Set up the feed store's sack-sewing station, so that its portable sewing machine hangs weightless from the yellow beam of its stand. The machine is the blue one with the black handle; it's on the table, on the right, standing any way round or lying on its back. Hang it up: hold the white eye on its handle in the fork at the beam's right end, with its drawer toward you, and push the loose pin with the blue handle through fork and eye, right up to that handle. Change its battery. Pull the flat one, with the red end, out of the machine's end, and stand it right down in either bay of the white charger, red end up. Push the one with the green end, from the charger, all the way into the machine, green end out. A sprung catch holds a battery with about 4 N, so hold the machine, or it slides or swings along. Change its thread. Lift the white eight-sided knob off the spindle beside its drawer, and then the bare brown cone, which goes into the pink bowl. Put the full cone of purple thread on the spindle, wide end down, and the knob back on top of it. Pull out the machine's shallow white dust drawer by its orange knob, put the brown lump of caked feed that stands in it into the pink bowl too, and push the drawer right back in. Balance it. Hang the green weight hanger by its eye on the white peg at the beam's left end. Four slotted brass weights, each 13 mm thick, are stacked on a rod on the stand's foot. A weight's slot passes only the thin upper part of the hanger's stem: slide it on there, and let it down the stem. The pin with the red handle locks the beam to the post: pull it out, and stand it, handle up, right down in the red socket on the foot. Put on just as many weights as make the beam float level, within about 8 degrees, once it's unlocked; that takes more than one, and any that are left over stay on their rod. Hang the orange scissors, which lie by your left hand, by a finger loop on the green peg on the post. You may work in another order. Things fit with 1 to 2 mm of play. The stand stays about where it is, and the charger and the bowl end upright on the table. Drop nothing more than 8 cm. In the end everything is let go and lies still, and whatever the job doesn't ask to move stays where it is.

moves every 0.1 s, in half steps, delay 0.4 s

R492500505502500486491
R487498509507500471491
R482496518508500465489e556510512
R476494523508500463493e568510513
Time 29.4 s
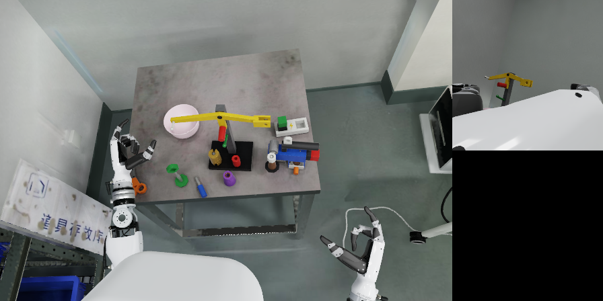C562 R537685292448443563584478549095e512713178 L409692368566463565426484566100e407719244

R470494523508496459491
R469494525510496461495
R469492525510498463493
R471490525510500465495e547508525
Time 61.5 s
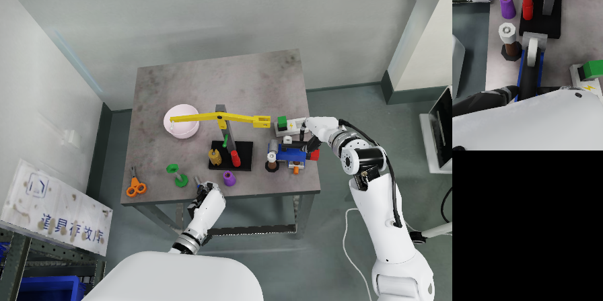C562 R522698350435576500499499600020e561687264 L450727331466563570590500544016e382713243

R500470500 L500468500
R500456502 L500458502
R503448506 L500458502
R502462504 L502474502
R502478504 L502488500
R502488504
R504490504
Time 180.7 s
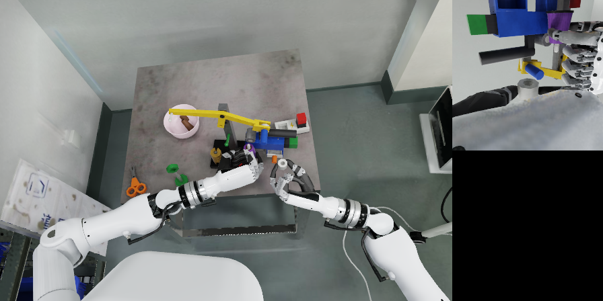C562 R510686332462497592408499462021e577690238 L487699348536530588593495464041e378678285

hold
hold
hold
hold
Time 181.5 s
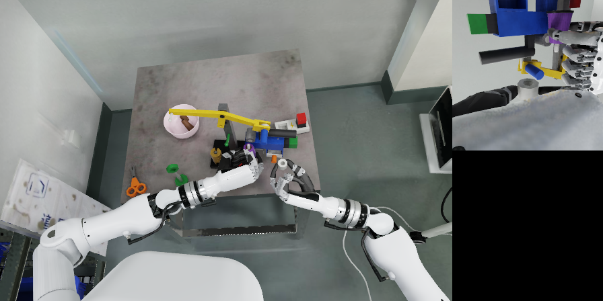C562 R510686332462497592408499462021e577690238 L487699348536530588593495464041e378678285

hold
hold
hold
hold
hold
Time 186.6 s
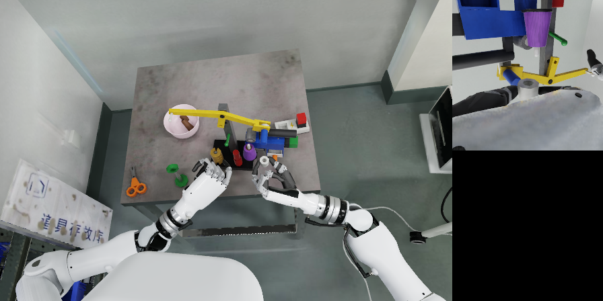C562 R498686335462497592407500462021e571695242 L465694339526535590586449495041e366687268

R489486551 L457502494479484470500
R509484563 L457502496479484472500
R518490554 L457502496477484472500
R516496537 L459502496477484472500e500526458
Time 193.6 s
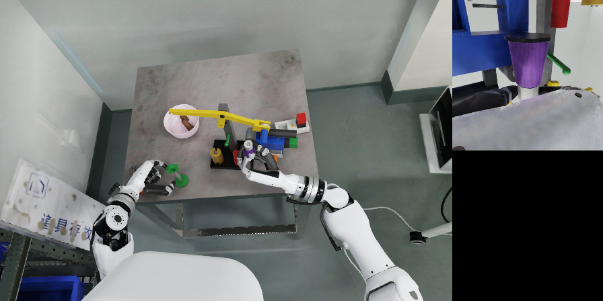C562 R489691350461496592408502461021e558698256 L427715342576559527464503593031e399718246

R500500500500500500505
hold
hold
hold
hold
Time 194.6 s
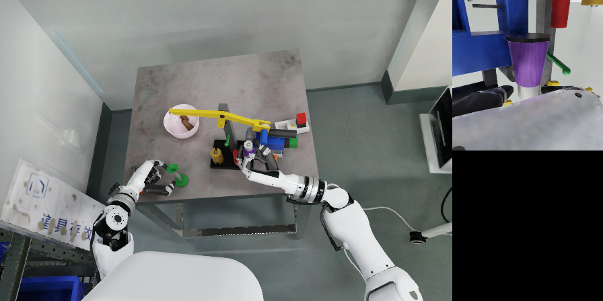C562 R489691350461496592408502461032e558698256 L427715342576559527464503593031e399718246

hold
hold
hold
hold
hold
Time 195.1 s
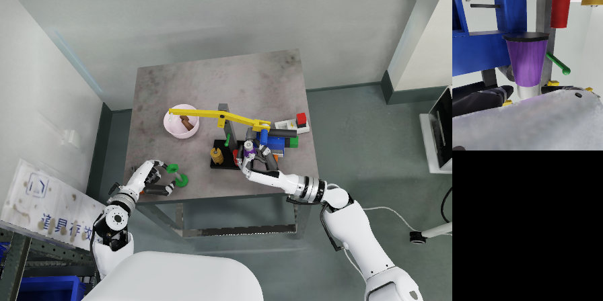C562 R489691350461496592408502461032e558698256 L427715342576559527464503593031e399718246

hold
hold
hold
hold
hold
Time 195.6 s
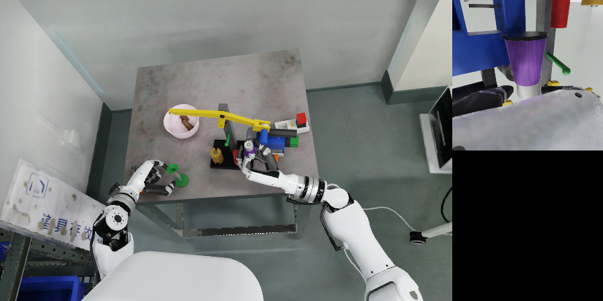C562 R489691350461496592408502461032e558698256 L427715342576559527464503593031e399718246

hold
hold
hold
hold
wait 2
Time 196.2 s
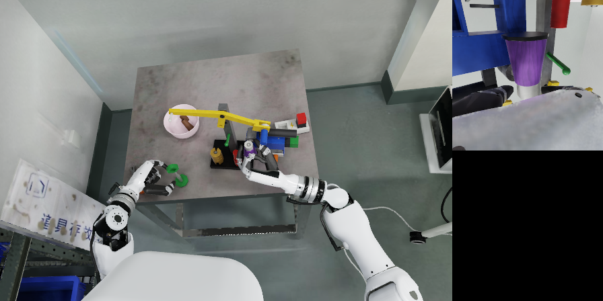C562 R489691350461496592408502461032e559698255 L427715342576559527464503593031e399718246

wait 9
R508502481 L508508503
R514502464 L515514504
R517506470 L515512504
R516506476 L512512503
R514502476 L510512503
R512502479 L510512503
R510504483 L508510503500498500500
R507502489 L506506501
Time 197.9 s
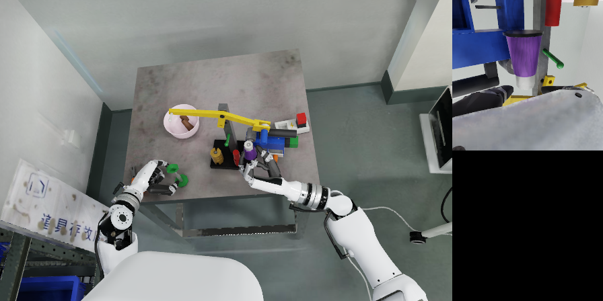C562 R491691344461495592408501461032e562699251 L430718343576559527464503593031e401718246

R507502491 L502504500500500500470
R507500489 L498502500500500500470
R507500489 L498502500500500500495
R507500489 L498500500500500500494
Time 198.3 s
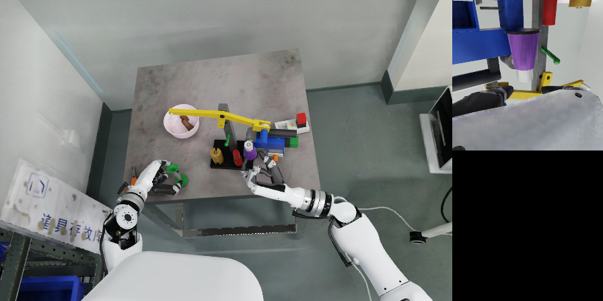C562 R492691340461496592408501461032e564699248 L431719343576559527464503593031e403719246

R505500491 L498500500500500500494
R504500496
hold
hold
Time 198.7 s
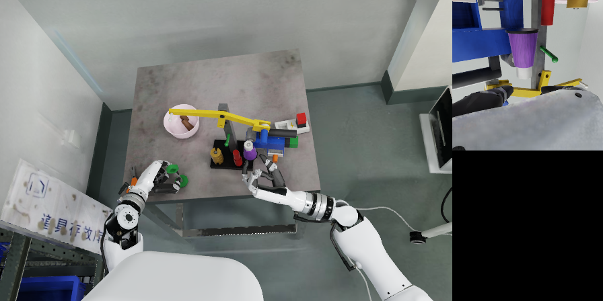C562 R493691338461496592408501461032e566699246 L432719343576559527464503593009e403719245

hold
hold
hold
L500484500
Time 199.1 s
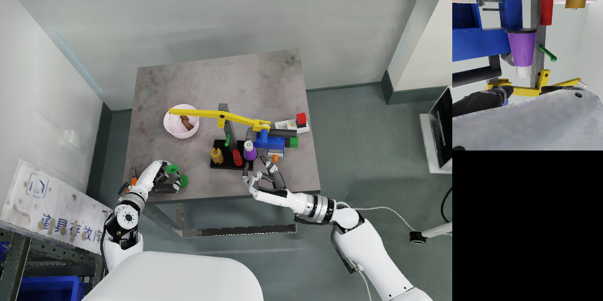C562 R493691337461496592408502461032e566698245 L432719343576559527464503593009e403718246

L500468500
L503442506502506500494
L507426507502512500494
L512410515504522502494e480466575
L514402521504532502494e475452587
L517406524504536500494
L515412525504536500494
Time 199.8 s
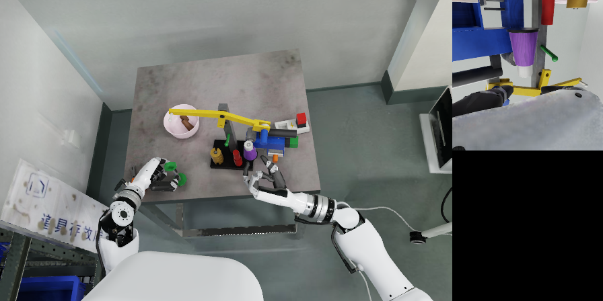C562 R493691337461496592408502461032e566698245 L432711343577559523468505595009e400715253

L515418529502534500494
L516418537502534500494e458418575
L511444531502522500494e457434549
L497474524502506504494
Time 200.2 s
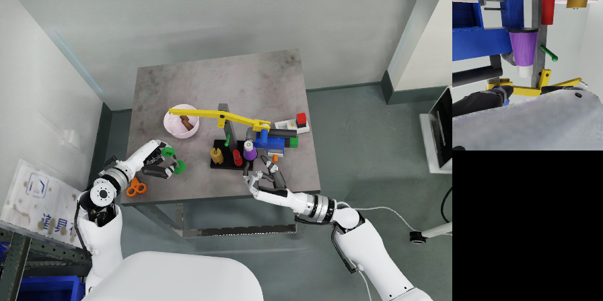C562 R493691337461496592408502461032e566698245 L436696346580559506490504599009e395707266

L504490516500504502494
L505490513502504500494
L505490513502504500494e479478508
L505490513500504500494e475476509
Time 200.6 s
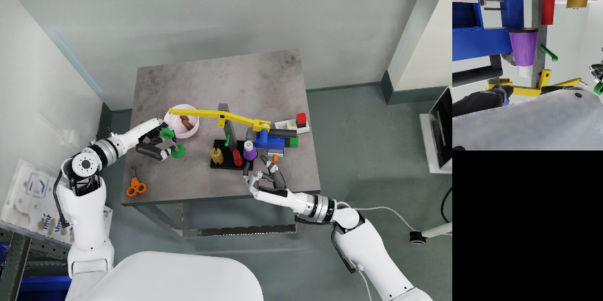C562 R493691337461496592408502461032e566698245 L439684352580559490509504600009e389695278

L497496510
L500496504
hold
hold
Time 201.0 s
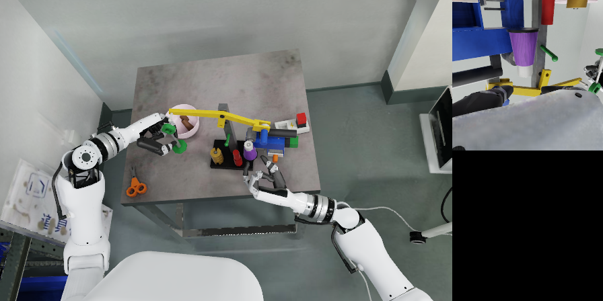C562 R493691337461496592408502461032e566698245 L440682354580559488512503599009e388692280

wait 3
L503498508500498500494
L505496513500494502494
L506498521
L509498523
L506500515e493486507
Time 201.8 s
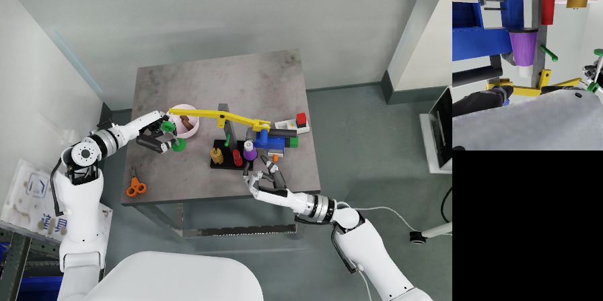C562 R493691337461496592408502461033e566698245 L440682356580559488512504599009e386690281

L505500513e488486505
L498502514
L499500514
L501498512
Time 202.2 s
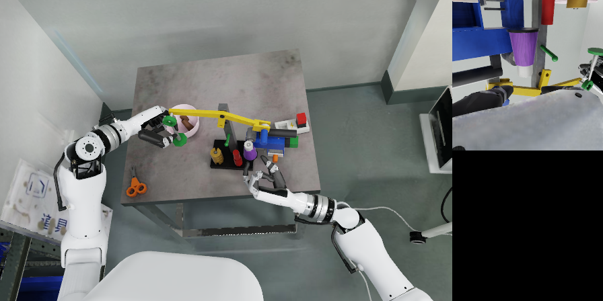C562 R493691337461496592408502461033e566698245 L441682359580560490510504599009e387688283

L505504510
L505510508
L504510502
L504506500
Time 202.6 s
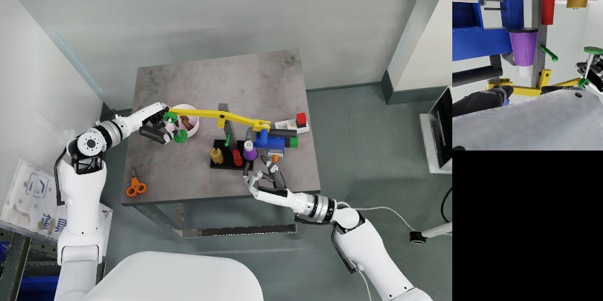C562 R493691337461496592408502461033e566698245 L440682362579560490509504599009e386686284

hold
hold
hold
L502500500500500500520
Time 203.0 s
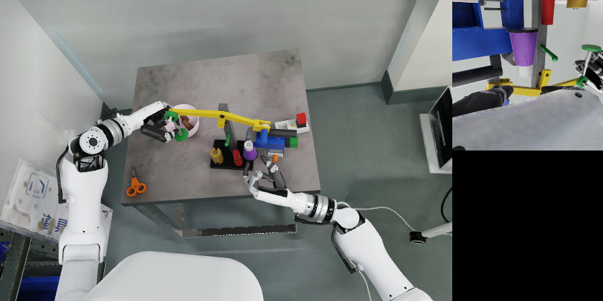C562 R493691337461496592408502461033e566698245 L441683363579560490509504599009e387686284

L500500500500500500520
L500500500500500500513
L500500500500500500505
hold
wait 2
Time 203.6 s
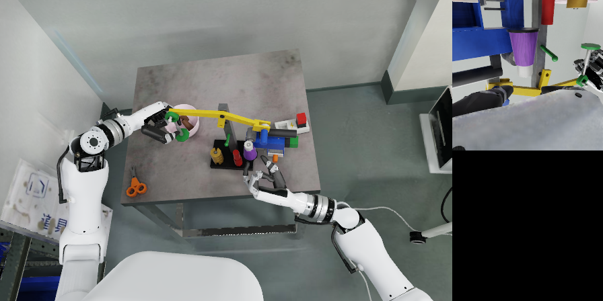C562 R493691337461496592408502461033e566698245 L441683363579560490510504599019e387686284

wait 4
L482488500
L466474502
L461476496507490509505
L466486487514482519505
L481506474519482526506
L489520469519482528505
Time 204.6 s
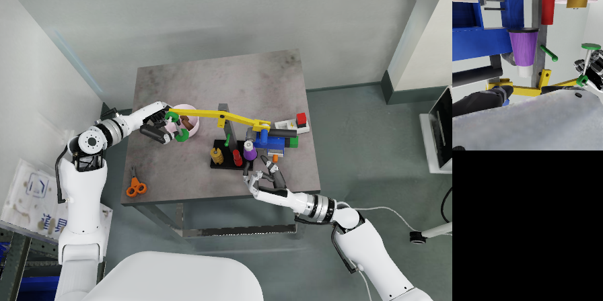C562 R493691337461496592408502461033e566698245 L438681363579560490510504599020e386686284

L496526466519484528505
L499526468519486528500
L503528470519488530505
L505530471521490530505
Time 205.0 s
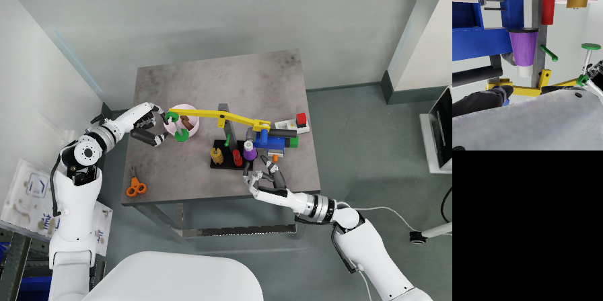C562 R493691337461496592408502461033e566698245 L433680361571570506498493600024e381686281

L509528473521492530505e514530484
L511530475519492530500e528540483
L520530476519496528505
L520530478519496530500
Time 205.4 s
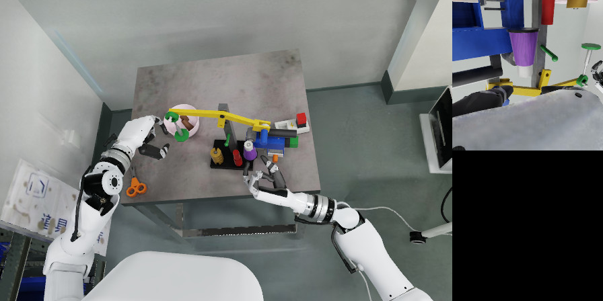C562 R493691337461496592408502461033e566698245 L433684355551582528489474596027e379690277

L518528480520498532505e537548472
L520528482520500532500e544558461
L520530484519500528500
L521528486519502530500
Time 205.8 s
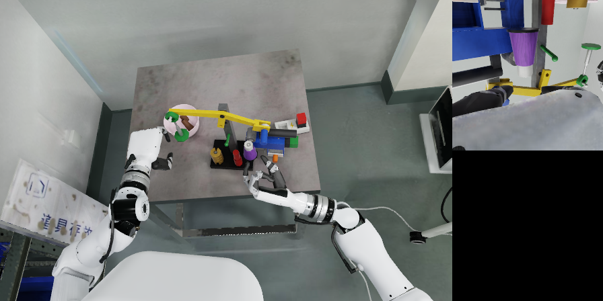C562 R493691337461496592408502461033e566698245 L434688351532585542490459591029e382695274

L519526488518504532505e516532464
L519526490518506532505e514530462
L519528492517506530505
L517528494518506532500
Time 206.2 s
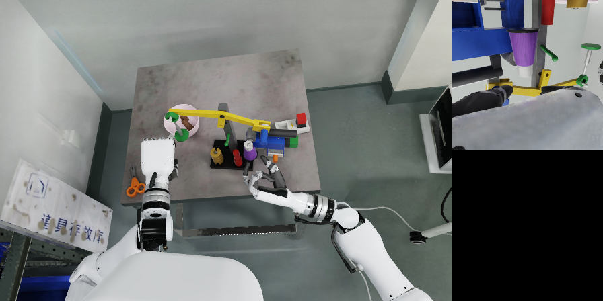C562 R493691337461496592408502461033e566698245 L437692348510581558502442581030e388704267

L518524496518508532500
L516522496518510532500
L516522498518512532505
L516522498516512535505
